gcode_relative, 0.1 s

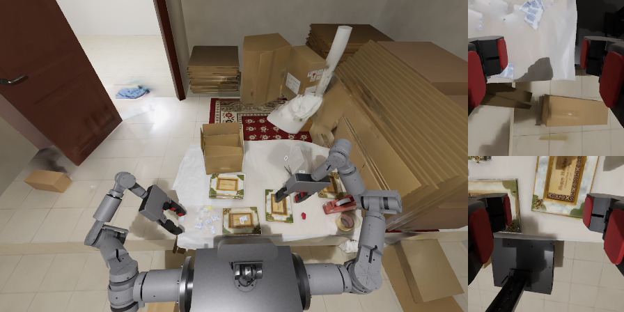R 416 -297 259, 13 16 -98, 2 -99 -15, 106. L 361 346 85, -19 -49 -85, -98 3 20, 106. Camera -81 49 1256, 64 -4 -77, -4 -100 2

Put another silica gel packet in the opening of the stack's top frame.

T1 G91 G1 X0.0 Y0.0 Z0.0 A0.0 B0.0 C0.0 S105.9
T2 G91 G1 X3.5 Y-0.2 Z-2.4 A-0.2 B3.9 C6.4 S106.0
